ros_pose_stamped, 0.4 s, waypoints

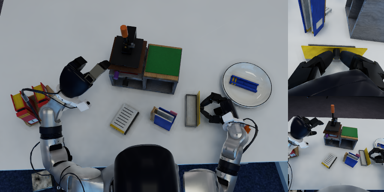R 256 -214 41, 22 86 -46, 97 -17 16, 12, tips -12 76 126, -12 96 125, -49 43 59. L 337 124 198, 69 -59 -42, -2 -60 80, 72, tips 14 40 128, 14 124 136, 46 40 57. Camera 1 0 849, 36 -1 -93, -2 -100 0
right_pose: {position: {x: 0.2562, y: -0.2138, z: 0.0406}, orientation: {x: -0.627, y: -0.579, z: -0.438, w: 0.281}}
right_gripper: {position: 0.0116}
right_thumb: {thumb_x: -0.0116, thumb_y: 0.0760, thumb_z: 0.1264}
right_index: {index_x: -0.0120, index_y: 0.0960, index_z: 0.1250}
right_middle: {middle_x: -0.0491, middle_y: 0.0431, middle_z: 0.0594}
left_pose: {position: {x: 0.3373, y: 0.1239, z: 0.1980}, orientation: {x: 0.829, y: 0.159, z: 0.335, w: 0.419}}
left_gripper: {position: 0.0722}
left_thumb: {thumb_x: 0.0138, thumb_y: 0.0401, thumb_z: 0.1276}
left_index: {index_x: 0.0141, index_y: 0.1238, index_z: 0.1360}
left_middle: {middle_x: 0.0457, middle_y: 0.0400, middle_z: 0.0574}

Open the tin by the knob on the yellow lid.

right_pose: {position: {x: 0.2572, y: -0.2152, z: 0.0436}, orientation: {x: -0.628, y: -0.576, z: -0.443, w: 0.276}}
right_gripper: {position: 0.0355}
right_thumb: {thumb_x: -0.0124, thumb_y: 0.0708, thumb_z: 0.1280}
right_index: {index_x: -0.0128, index_y: 0.0989, index_z: 0.1259}
left_pose: {position: {x: 0.3052, y: 0.0985, z: 0.1613}, orientation: {x: 0.873, y: 0.042, z: 0.375, w: 0.310}}
left_gripper: {position: 0.0864}
left_thumb: {thumb_x: 0.0146, thumb_y: 0.0372, thumb_z: 0.1272}
left_index: {index_x: 0.0149, index_y: 0.1280, index_z: 0.1357}
